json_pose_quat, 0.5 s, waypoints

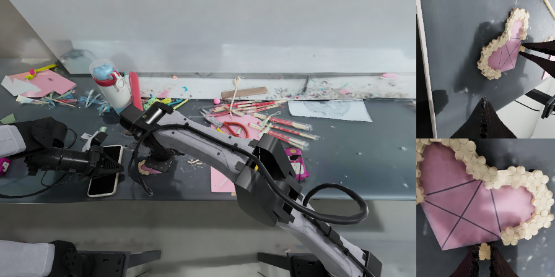R 284 142 14, 3 13 -99, 96 -27 0, 11. L 252 267 49, 12 -70 -71, 14 -69 71, 0. Camera 57 -4 562, 51 1 -86, 1 -100 -1
{"right": {"position": [0.284, 0.142, 0.014], "rotation": [0.043, -0.795, -0.602, -0.054], "gripper": 0.011}, "left": {"position": [0.252, 0.267, 0.049], "rotation": [0.381, 0.920, 0.089, 0.026], "gripper": 0.000}}

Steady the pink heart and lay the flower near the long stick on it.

{"right": {"position": [0.282, 0.140, 0.033], "rotation": [0.046, -0.795, -0.602, -0.064], "gripper": 0.005}, "left": {"rotation": [0.381, 0.920, 0.090, 0.026]}}
